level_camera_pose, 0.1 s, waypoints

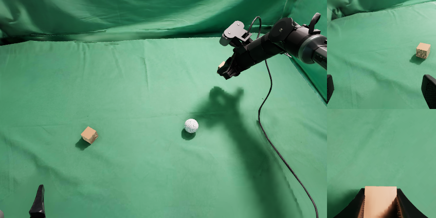R 189 513 516, -42 84 36, 64 -1 77, 29. L -297 463 126, -14 28 95, 98 20 9, 100. Camera 594, 0 82 58, 100 0 0
R547628379458584536564499577029 L426616282486528595598520509100

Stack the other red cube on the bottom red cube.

R538629377459584535565499576022
